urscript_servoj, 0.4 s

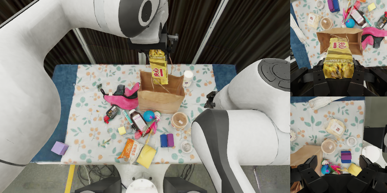R joints 0 -41 0 -153 -1 113 45, 337 -253 329, 3 -2 -100, -100 0 -3, 85. L joints -26 7 -2 -92 -9 103 118, 529 -73 438, 0 -17 -99, 16 97 -17, 48. Camera 200 -37 872, 38 1 -92, 0 -100 -2
servoj([-0.0077, -0.7220, 0.0070, -2.6659, -0.0145, 1.9741, 0.7901]) # right
rq_move(0) # right
servoj([-0.4621, 0.1154, -0.0265, -1.6107, -0.1525, 1.8021, 2.0537]) # left
rq_move(110) # left

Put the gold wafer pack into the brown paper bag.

servoj([-0.4621, 0.1127, -0.0296, -1.7432, -0.1944, 1.9465, 2.0926]) # left
rq_move(111) # left
